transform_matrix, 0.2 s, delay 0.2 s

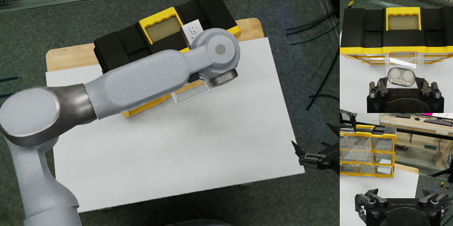R 312 -347 309, 81 19 -56, 27 -96 6, 102. L 507 -65 352, 28 7 -96, 24 -97 0, 66. Camera 101 60 1373, 29 -6 -95, -18 -98 0
right matrix: 0.525 0.271 0.807 0.312 0.199 -0.961 0.193 -0.347 0.827 0.059 -0.559 0.309; gripper: 0.102
left matrix: 0.929 0.245 0.277 0.507 0.234 -0.970 0.070 -0.065 0.286 0.000 -0.958 0.352; gripper: 0.066

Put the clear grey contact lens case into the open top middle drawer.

left matrix: 0.928 0.252 0.276 0.515 0.242 -0.968 0.069 -0.076 0.284 0.002 -0.959 0.344; gripper: 0.055
